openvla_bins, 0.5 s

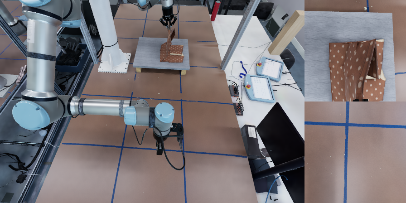R 34 228 829, -5 62 78, -4 78 -62, 87. L 131 -569 1211, 17 58 80, 98 0 -20, 11. Camera 1002, 0 -57 -82

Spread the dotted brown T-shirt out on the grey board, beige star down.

128 128 128 128 128 128 255 104 126 129 127 133 125 1
